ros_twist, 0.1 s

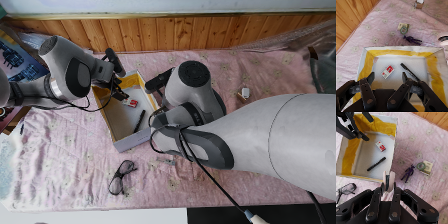R 471 -24 175, 25 17 -95, 58 -82 0, 30. L 595 162 146, 21 -39 -90, -89 -45 -1, 82. Camera 110 -26 845, 48 0 -88, 0 -100 0

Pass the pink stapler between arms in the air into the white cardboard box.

right_twist: {linear: {x: 0.070, y: 0.056, z: 0.009}, angular: {x: 0.17, y: -0.19, z: 0.64}}
right_gripper: {position: 0.000}
left_twist: {linear: {x: -0.010, y: 0.002, z: 0.058}, angular: {x: -0.31, y: -0.08, z: -0.65}}
left_gripper: {position: 0.082}
